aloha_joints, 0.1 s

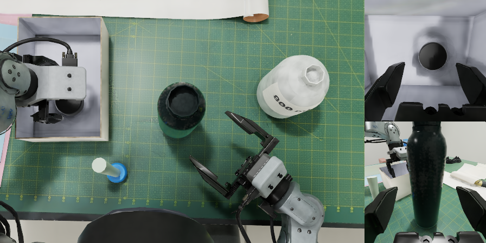R joints 17 -7 -11 -44 16 11 61, 192 -75 146, 62 79 -1, 79 -62 -2, 82. L joints -58 74 -47 -10 -11 37 -74, 264 183 57, 0 -27 -96, -100 -4 1, 71. Camera 149 2 784, 10 -4 -99, 3 -100 5
[-1.019, 1.300, -0.828, -0.180, -0.197, 0.649, -1.289, 0.87, 0.302, -0.124, -0.194, -0.767, 0.278, 0.193, 1.068, 1.00]

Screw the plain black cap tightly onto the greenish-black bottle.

[-0.987, 1.257, -0.858, -0.160, -0.168, 0.639, -1.243, 0.86, 0.302, -0.124, -0.194, -0.767, 0.278, 0.193, 1.068, 1.00]
